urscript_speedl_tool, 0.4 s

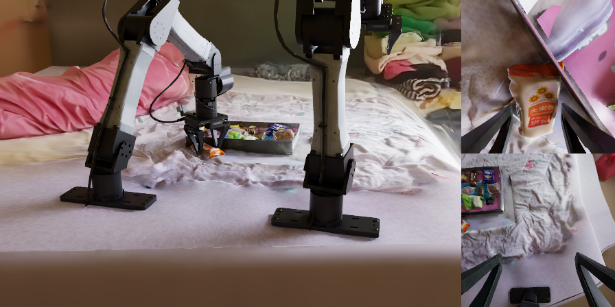R 293 110 1148, 14 88 46, 96 -1 -28, 98. L -65 400 1356, 1 100 2, 76 -2 64, 62. Camera 420, 0 29 96, 100 0 0

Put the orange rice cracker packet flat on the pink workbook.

speedl(in_tool([0.000, 0.000, 0.000, 0.00, 0.00, 0.00]), a=5) # right
rq_move(0) # right
speedl(in_tool([-0.001, 0.000, -0.005, 0.01, 0.00, 0.00]), a=5) # left
rq_move(108) # left
